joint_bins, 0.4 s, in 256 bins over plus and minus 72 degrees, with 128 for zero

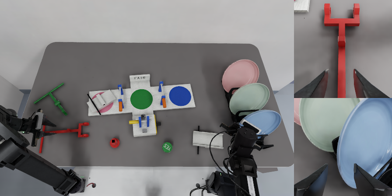R joints -14 35 22 -20 16 14, 235 -416 145, 68 -48 -55, -59 -81 -1, 35. L joints 48 116 79 -80 30 139, 238 442 60, 6 -61 -79, -99 -11 0, 32. Camera 16 7 896, 43 -1 -90, 1 -100 1

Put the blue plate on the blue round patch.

121 145 126 148 122 125 88 128 128 128 128 128 128 97
